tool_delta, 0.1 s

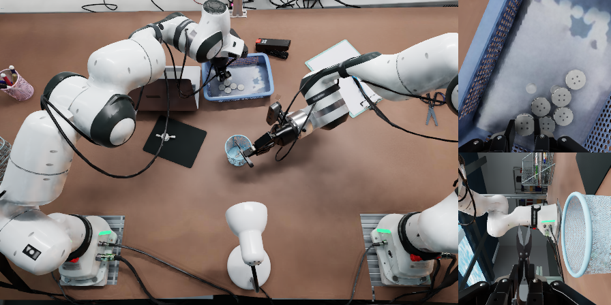R 43 872 294, -87 0 -49, 0 100 0, 17. L -55 988 665, 0 100 0, 52 0 -85, 27. Camera 1028, -2 95 32, 100 2 0

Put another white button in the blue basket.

R500500500500500500499 L499501496500500504515
